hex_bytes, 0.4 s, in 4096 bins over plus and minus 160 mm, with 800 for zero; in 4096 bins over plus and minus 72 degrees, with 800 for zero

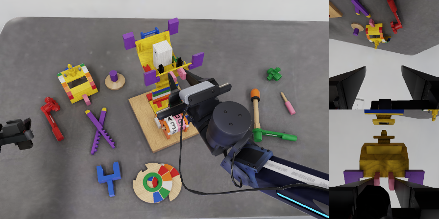R 39 433 344, -44 3 90, -90 1 -44, 32. L -311 474 236, 1 59 81, -97 18 -13, 61. Camera 700, 2 86 51, 100 -2 0

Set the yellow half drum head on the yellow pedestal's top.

86B81D7D88017F580BFFF800800800800800800483
